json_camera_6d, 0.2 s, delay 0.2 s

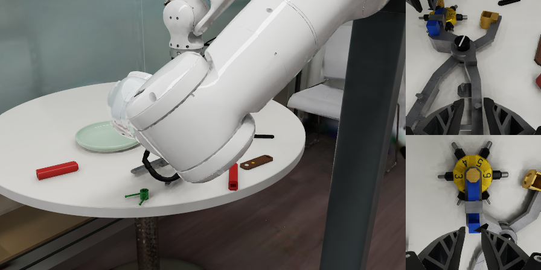R -40 -39 1085, -2 92 38, 89 19 -42, 22. L -38 52 971, 29 40 87, 91 17 -39, 21. Camera 465, 0 -92 -39
{"right": {"position": [-0.040, -0.039, 1.085], "rotation": [0.457, -0.333, 0.825, 0.890, 0.187, -0.417], "gripper": 0.022}, "left": {"position": [-0.038, 0.052, 0.971], "rotation": [0.306, -0.899, 0.314, 0.905, 0.173, -0.388], "gripper": 0.021}}

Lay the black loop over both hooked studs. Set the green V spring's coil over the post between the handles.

{"right": {"position": [0.039, -0.063, 1.106], "rotation": [0.299, -0.270, 0.915, 0.954, 0.107, -0.280], "gripper": 0.079}, "left": {"position": [-0.063, 0.056, 0.932], "rotation": [0.629, -0.701, 0.335, 0.717, 0.356, -0.599], "gripper": 0.033}}
